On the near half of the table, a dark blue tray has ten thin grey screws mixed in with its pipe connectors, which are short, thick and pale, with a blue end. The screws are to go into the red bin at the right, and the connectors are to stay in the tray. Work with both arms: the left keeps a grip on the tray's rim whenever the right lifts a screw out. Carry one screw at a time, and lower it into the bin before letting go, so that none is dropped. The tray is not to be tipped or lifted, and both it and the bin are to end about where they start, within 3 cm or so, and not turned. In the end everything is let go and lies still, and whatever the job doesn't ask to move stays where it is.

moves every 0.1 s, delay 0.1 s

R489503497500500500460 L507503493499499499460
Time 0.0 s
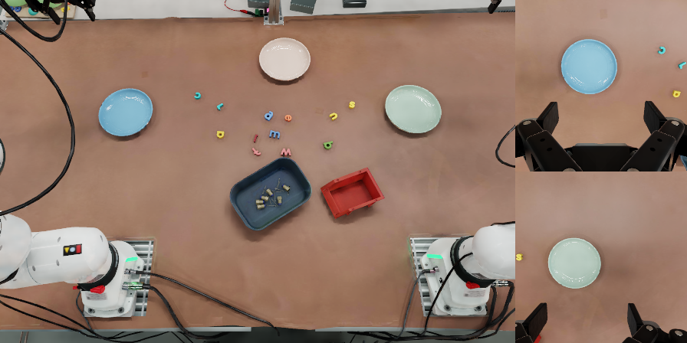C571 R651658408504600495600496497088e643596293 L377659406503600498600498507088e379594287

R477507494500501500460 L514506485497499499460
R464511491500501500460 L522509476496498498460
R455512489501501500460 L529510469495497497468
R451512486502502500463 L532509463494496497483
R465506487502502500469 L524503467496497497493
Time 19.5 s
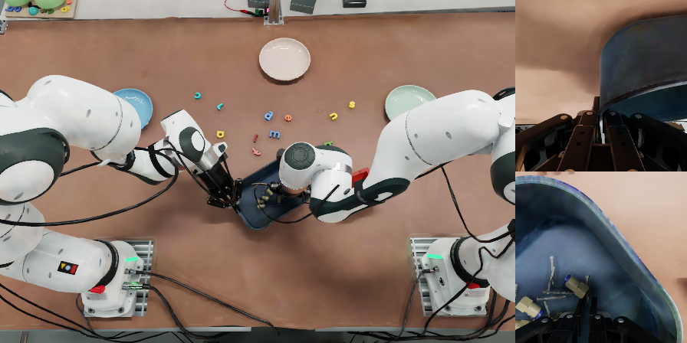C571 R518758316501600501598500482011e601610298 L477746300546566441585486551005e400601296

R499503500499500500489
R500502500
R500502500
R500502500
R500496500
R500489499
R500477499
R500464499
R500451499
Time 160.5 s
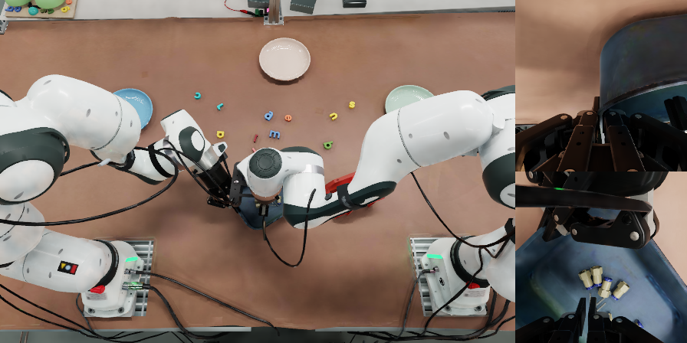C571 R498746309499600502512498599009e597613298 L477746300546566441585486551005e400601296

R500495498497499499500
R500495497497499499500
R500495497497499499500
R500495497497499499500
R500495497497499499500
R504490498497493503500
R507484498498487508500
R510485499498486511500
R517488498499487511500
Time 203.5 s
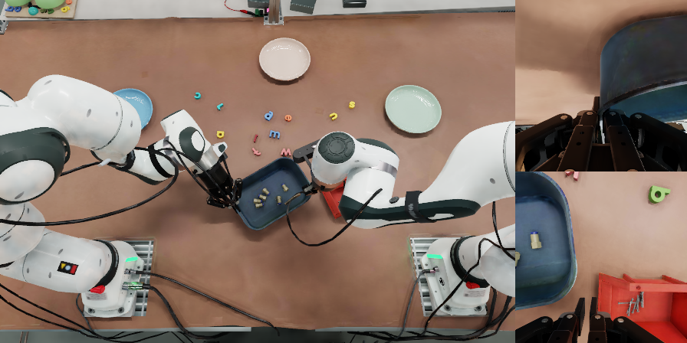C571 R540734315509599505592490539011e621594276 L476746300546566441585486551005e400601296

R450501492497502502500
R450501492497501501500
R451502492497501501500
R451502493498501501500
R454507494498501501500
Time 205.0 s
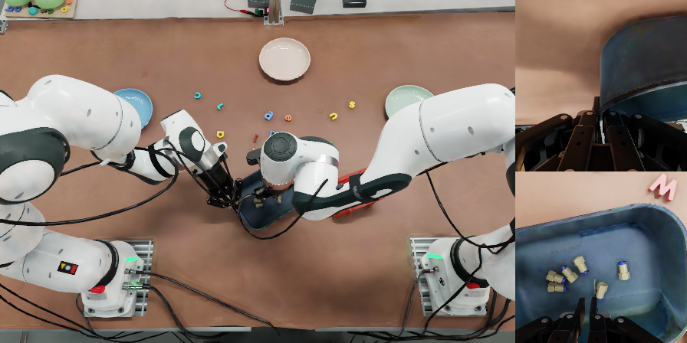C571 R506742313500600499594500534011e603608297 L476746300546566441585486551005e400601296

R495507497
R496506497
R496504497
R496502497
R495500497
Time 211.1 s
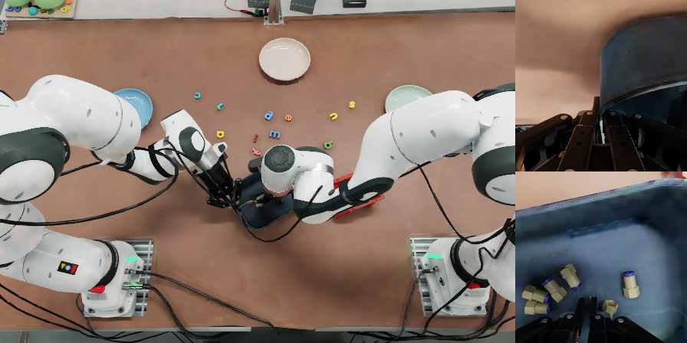C571 R507757313500600499594500533011e597615300 L476746300546566441585486551005e400601296

R501496499
R501496499
R501496499
R501496499
R501496499
R501496499
R501497498
R501498499
hold
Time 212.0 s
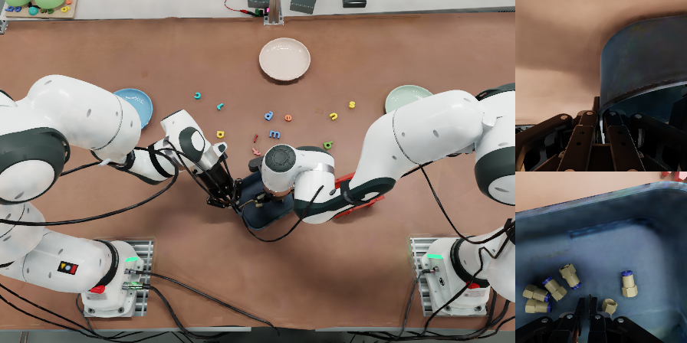C571 R507756313500600500594500534011e597614300 L476746300546566441585486551005e400601296

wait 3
R499502499
R499503498
R499504498
R499505499
R499506499
R499506500
R498507500
R498508501
R498507501
R497507501
R497507501
R497507501
R497507501
R497507501
R497507501
R497506502
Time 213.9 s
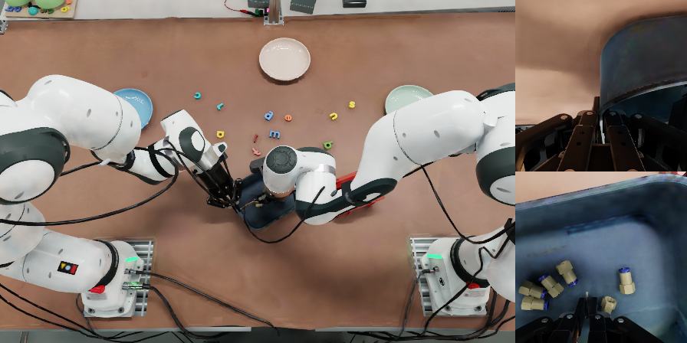C571 R508757312500600500594500534011e597614300 L476746300546566441585486551005e400601296

R497506501
R497504501
R497502501
R496501501
R496501501
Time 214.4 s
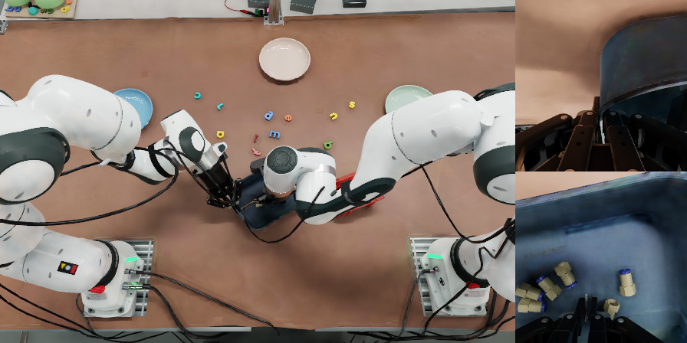C571 R508758312500600499594500534011e597615300 L476746300546566441585486551005e400601296

R496501501
R496501501
R496501501
R496501501
R496501501
R496501501
R497501501
R498501501
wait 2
R500501500500500499489
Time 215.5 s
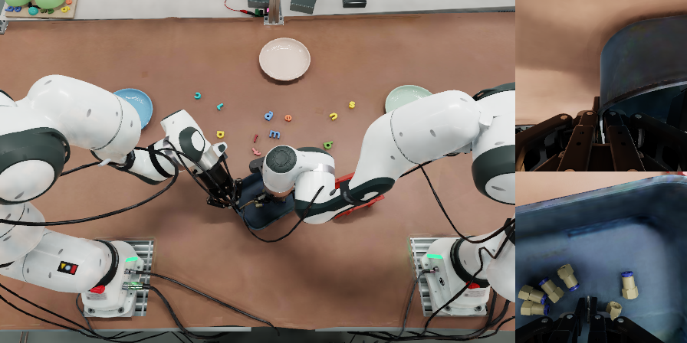C571 R507758313500600500594500534011e597615300 L476746300546566441585486551005e400601296

R500501499500500499489
R500501499500500499489
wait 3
R501495500
R501489500
R501476500
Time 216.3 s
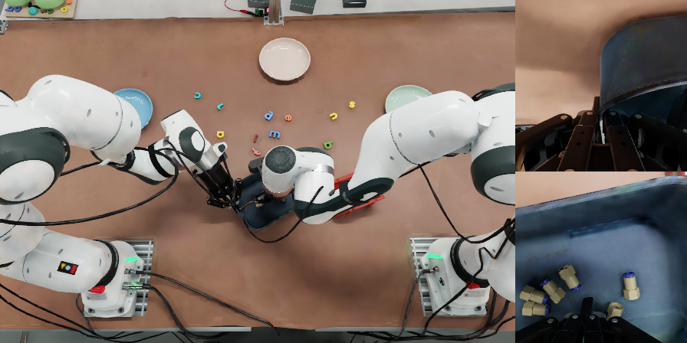C571 R507758313500600500594500534002e597615300 L476746300546566441585486551005e400601296

R501464499
R503453498
R505445497
R509452496
R511463496
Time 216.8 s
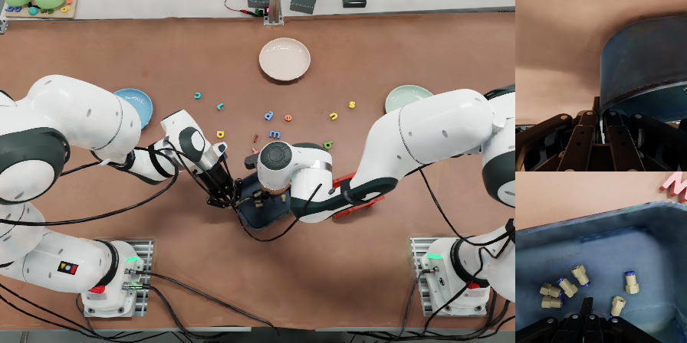C571 R504749314500600502594499534002e598612298 L476746300546566441585486551005e400601296

R510479496
R509492495497500500498
R508499495496500500498
R506502495496500500498
R504504496496500500498
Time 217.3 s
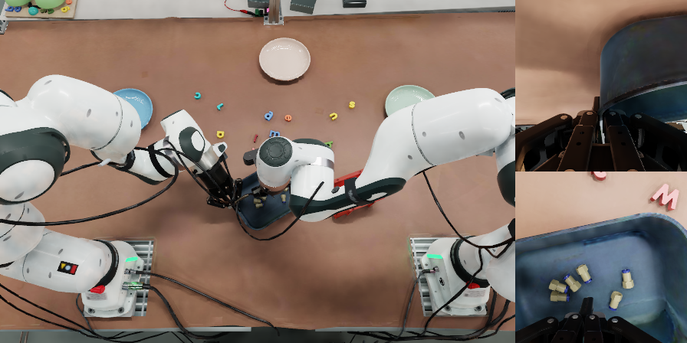C571 R504743314500600503594499533002e601609296 L476746300546566441585486551005e400601296

R504504496497500500498
R503501497497500500498
R502499498
R501497499
R501496499
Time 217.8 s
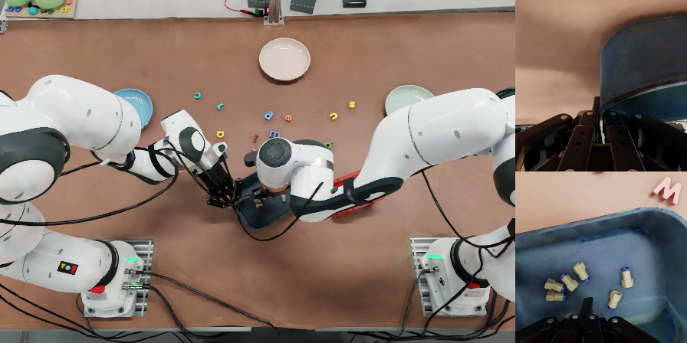C571 R505745314501600502594498533002e600610296 L476746300546566441585486551005e400601296

R501496499
R500496499
R500496499
R501496499
R501496498
R501496498
R501496498
R501496498
R501496498
R504486498498500500498
R507476499499499498498
R524466500500499496498
R542458499501500493498
R554462499502500493498
R563471498503500494498
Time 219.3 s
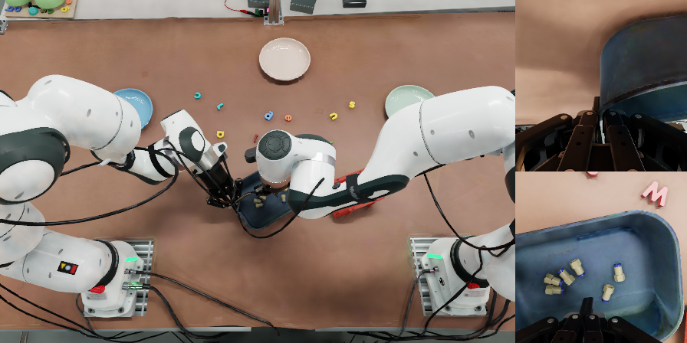C571 R508739315504600500594496533002e603607294 L476746300546566441585486551005e400601296

R567480496503499495498
R556488495502500496498
R555492495502500496498
R555494496502500497498
R559495496502500497498
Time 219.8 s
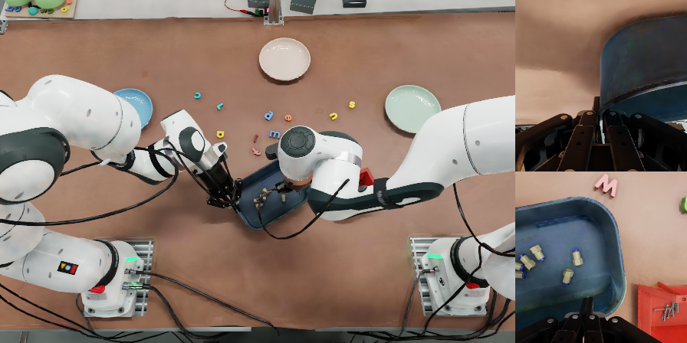C571 R525733315510599502594490533002e613599285 L476746300546566441585486551005e400601296

R549495497
R550494498502500498498
R551495498503500498498
R556495499503500498498
R547496499503500499498
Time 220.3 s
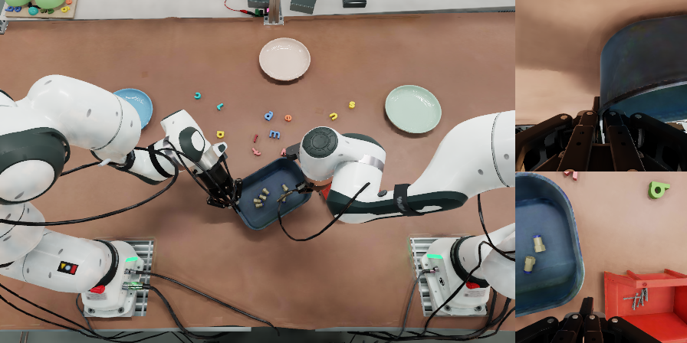C571 R540733315515599502593485534002e619595278 L476746300546566441585486551005e400601296

R549497500503500498498
R552499500504500498498
R554501500504500497498
R551513501503500498498
R546523501503500499498
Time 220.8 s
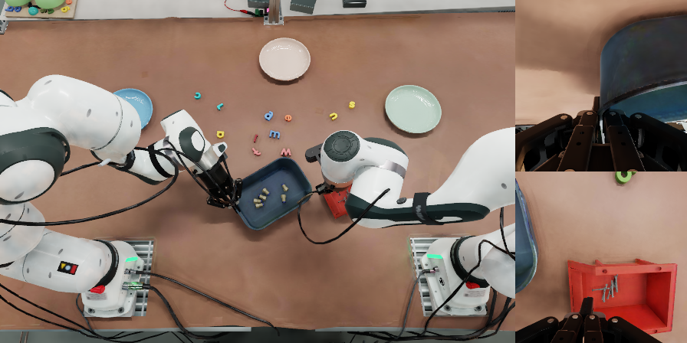C571 R555734314520598504592480534002e625592271 L476746300546566441585486551005e400601296

R536525502
R527529503
R519529505503499500498
R513530504
R509527502
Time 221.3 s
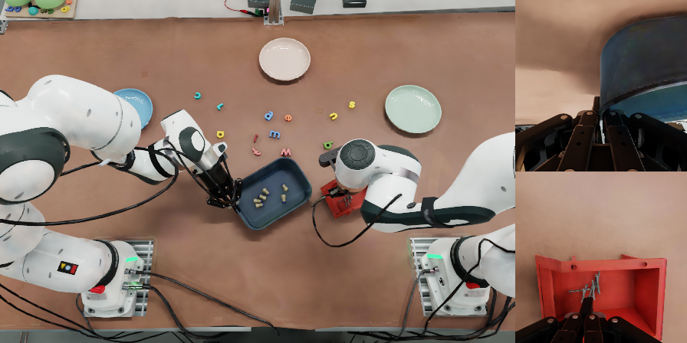C571 R565742314520598505592479534002e625592272 L476746300546566441585486551005e400601296

R507525501
R506521502
R505518502
R505515503
R504514503
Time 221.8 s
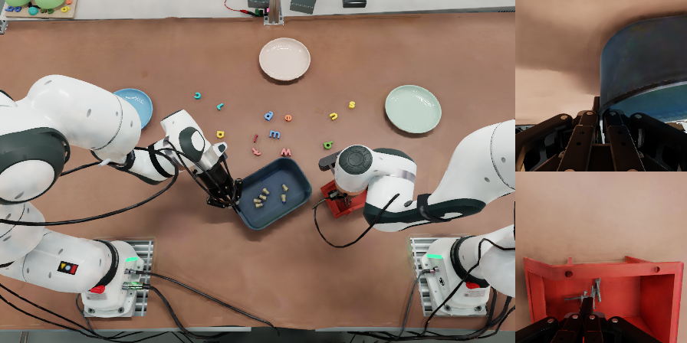C571 R566749314520598505592479534002e622594279 L476746300546566441585486551005e400601296

R503510503
R503511503
R502511503
R502510503
R502508503
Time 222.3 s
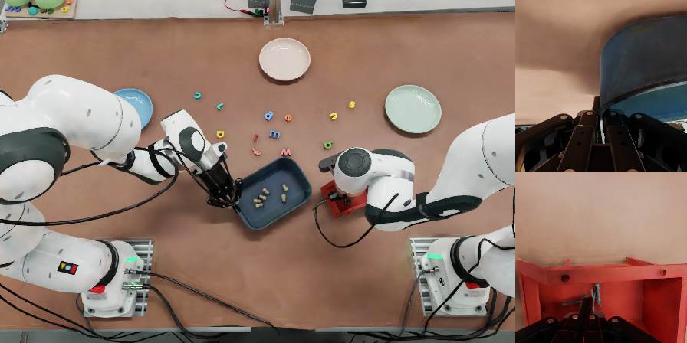C571 R566752314520598505592479534002e621595282 L476746300546566441585486551005e400601296

R501506503
R501504503
R501503503
R501503503
R501503503
R501503503
R501503503
R501503503
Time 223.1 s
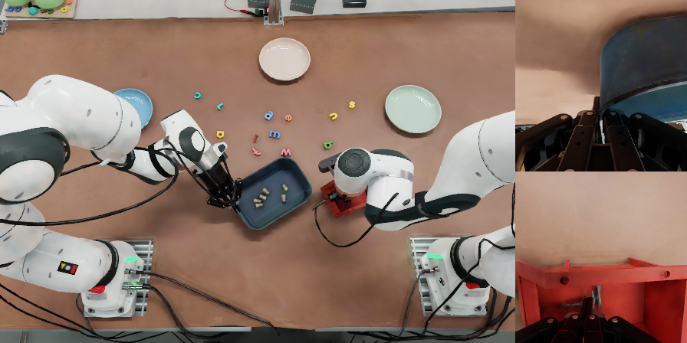C571 R566753314520598505592479533002e620595283 L476746300546566441585486551005e400601296

R501503502
R502503501
R502502500
hold
hold
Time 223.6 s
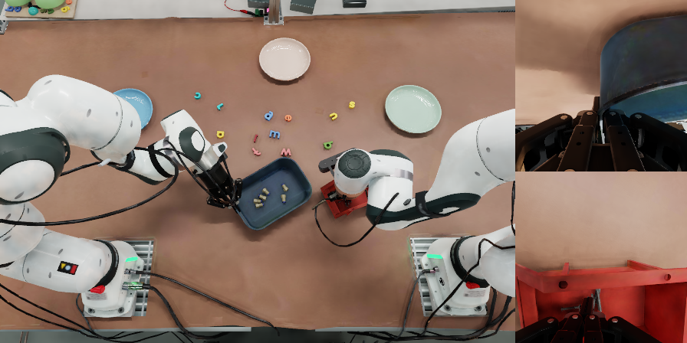C571 R566754315520598506592479533002e620596284 L476746300546566441585486551005e400601296

hold
hold
R501499500500500500515 L500500500500500500535
R501499500500500500515 L500499500500500500535
R501499500500500500515 L500500500500500500535
L500500500500500500523
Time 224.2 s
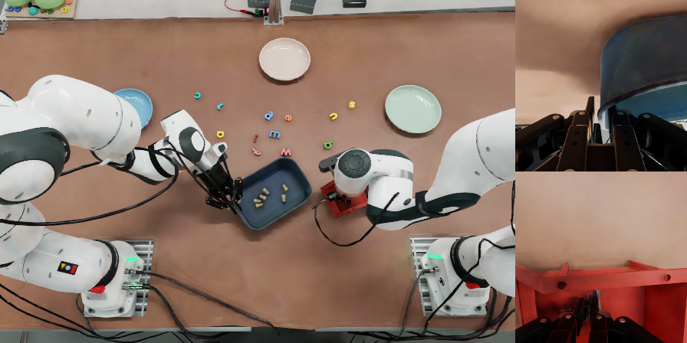C571 R566754315520598506592479533015e620596284 L476746300546566441585486551023e400601296

R501489500 L500499500500500500511
R501478499
R500463499
R500450499
R503446499
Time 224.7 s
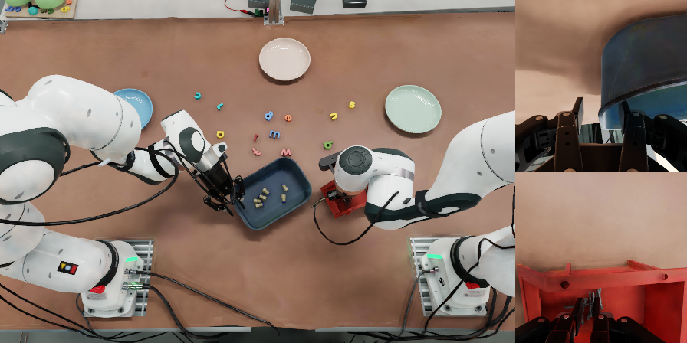C571 R566751315519598505593481532016e621595281 L476746300546566441585486550040e400601296

R499443496 L495492507
R496443493 L490485514
R495456490 L490484514
R491462487 L485474520
R489467485 L482466525
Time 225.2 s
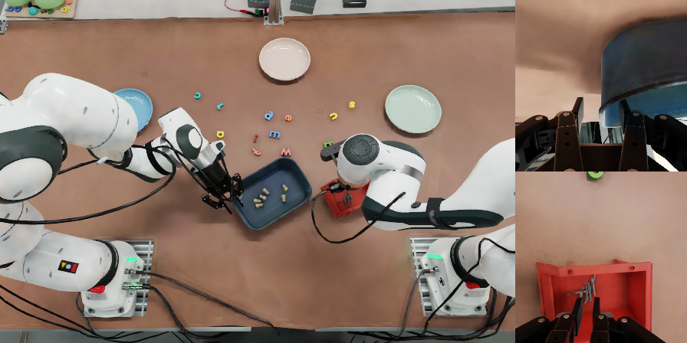C571 R564735317520598508593479532016e628591266 L475745302547565441585486551040e399600296

R490474484497499499500 L481458526
R491479485497499500500 L482455524
R493483486497499500500 L484458519
R496487486497499500500 L488467513502501503500
R498488487497499500500 L490472509501501503500
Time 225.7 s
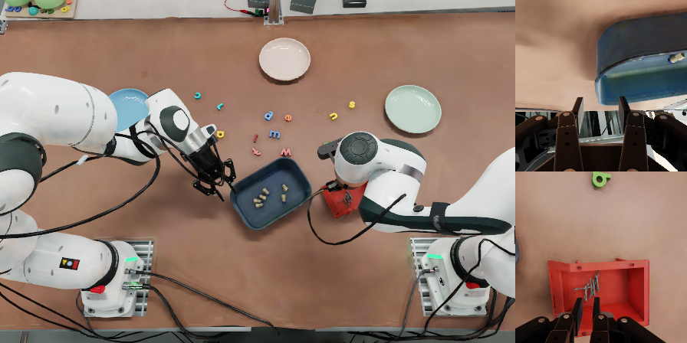C571 R561729316520598509592478531016e630591262 L470733310548565440585485551040e394596289

R499489487497499500500 L491477507
R499489487497499500500 L491479507
R499489487497499500500 L491480508
R499489487497499500500 L492481508
R499490489 L493483508
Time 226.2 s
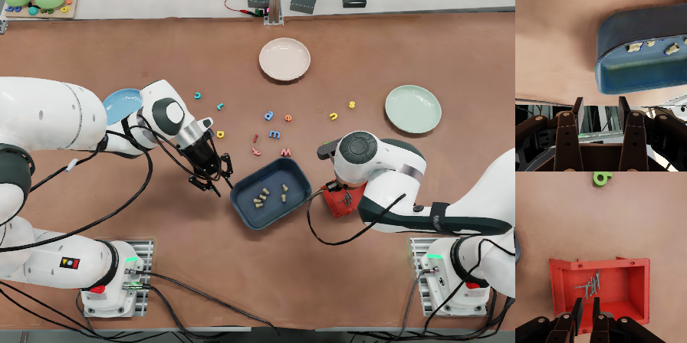C571 R561728315520598508592479532016e630591262 L468727311547565440585485551040e393594284

R499493492 L493483507
R500497496 L493483507
L493483507
R501503500 L494486506
R502505500 L495488505
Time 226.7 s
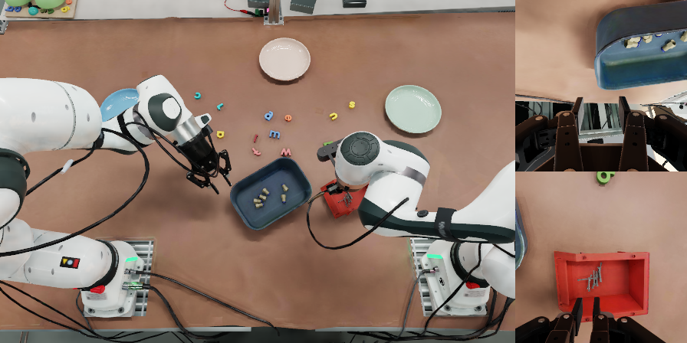C571 R560725313520598508592479533016e632591258 L467724312547565440585485551040e392593282

R502505500 L495490504
R502504500 L495491504
R502505500 L495492504
R502504500 L496492504
R502504500 L498495502
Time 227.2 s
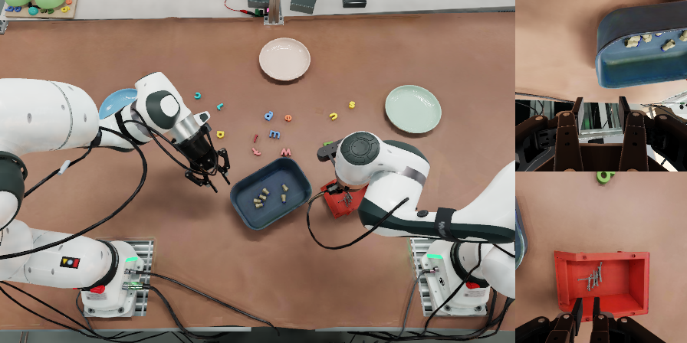C571 R560725313520598507592479533016e632591258 L466722313546565440585486551040e392593281

R502504500 L499497501
R501504500
R501504500
R501504500
R501504500
R501504500
R501504500
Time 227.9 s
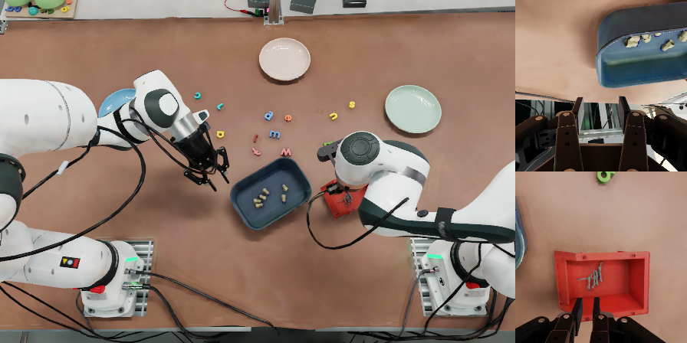C571 R560725313520598507592479533016e632591258 L466722314546566440585486551040e392593280

R501504500
R501504501
R500503501
R499503501
R499502502
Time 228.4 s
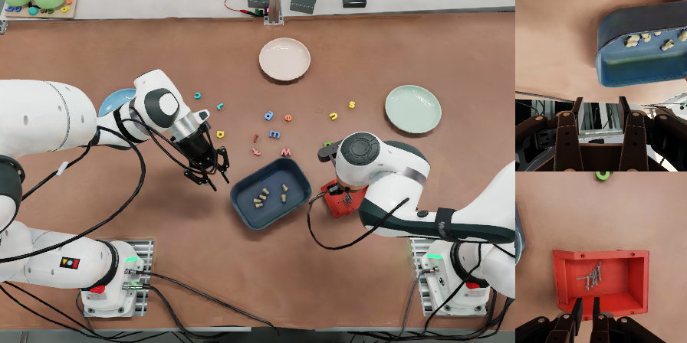C571 R561726313520598507592479533016e632591258 L466721314546566440585487550040e392593279

R499502502
R499502502
R499502502
R499502502
R499502502
R499502502
R498502501
R498501501
R497501501
R497500501
R497500501
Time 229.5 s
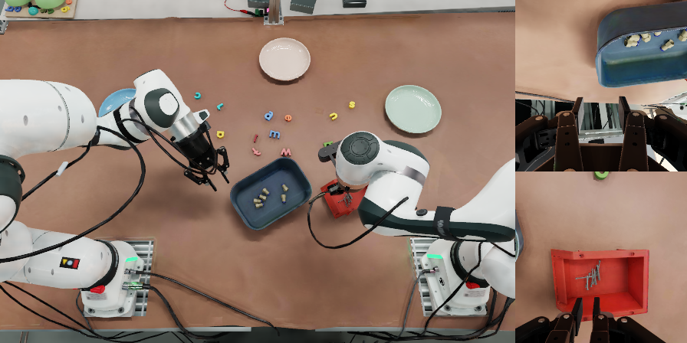C571 R561726313520598506592479532016e632591259 L466721314546566440585487550040e392593279

R497500502
R497500502
R497500502
R497499501
R497499501
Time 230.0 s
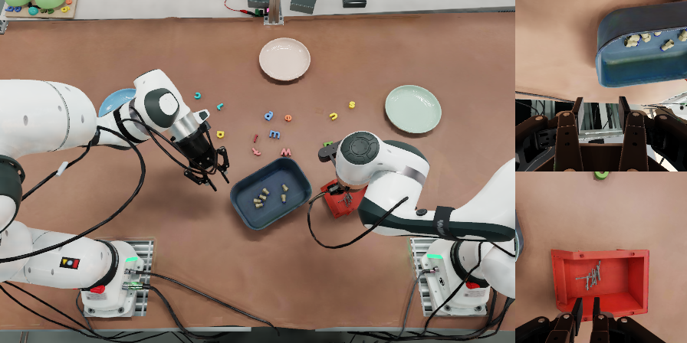C571 R561726313520598506592479532016e632591259 L466721314546566440585487550040e392593279

R498499501
R498499501
R498499501
R498499501
R498499501
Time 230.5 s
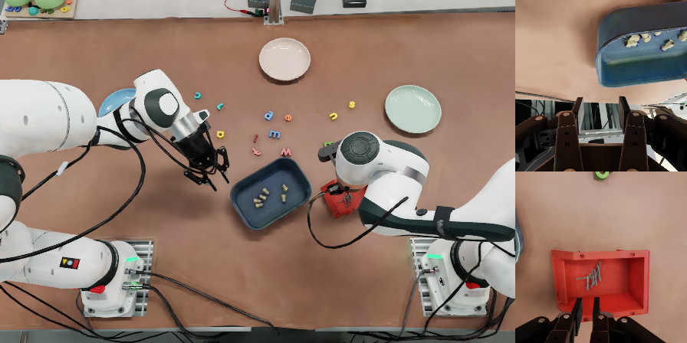C571 R561726313520598506592479532016e632591259 L466721314546566440585487550040e392593279

done
